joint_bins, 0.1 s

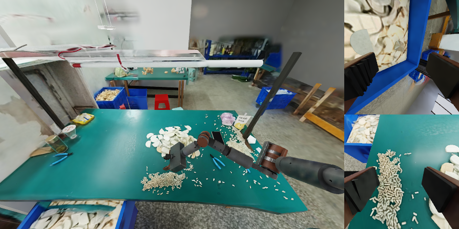R joints -51 78 41 -83 61 63 -35, 506 39 132, 1 68 -74, 100 -1 0, 60. L joints -43 -90 44 -122 -72 103 21, 157 498 35, 1 -67 -74, 0 -74 67, 66. Torso joints 570. Base. Camera 150 -2 786, 79 0 -61, 0 -100 -1

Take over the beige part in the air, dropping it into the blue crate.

done
